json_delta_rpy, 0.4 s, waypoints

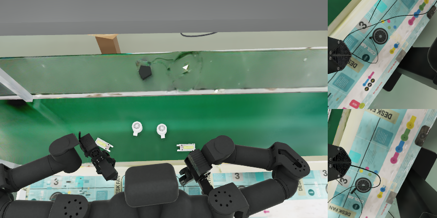R 115 -134 256, -17 14 -97, -40 90 20, 1. L 150 172 256, -39 -22 -90, -60 80 6, 0. Camera 25 -32 1353, 38 -3 -92, -3 -100 1

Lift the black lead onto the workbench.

{"right": {"position": {"x": -46.3, "y": -2.6, "z": -82.9}, "rotation": {"roll": -1.3, "pitch": -0.6, "yaw": 7.9}, "grip": 0.00}, "left": {"position": {"x": -34.4, "y": 15.8, "z": -82.5}, "rotation": {"roll": 8.8, "pitch": -1.8, "yaw": 8.6}}}
